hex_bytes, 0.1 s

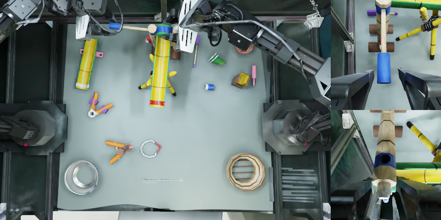R 2 659 296, -55 82 16, -11 12 -99, 30. L -162 671 313, 65 76 -6, -13 2 -99, 33. Camera 854, 0 100 7, 100 0 0

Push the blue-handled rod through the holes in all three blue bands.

8007DE80680E7F5812FFF8007FB7FC80080080079C
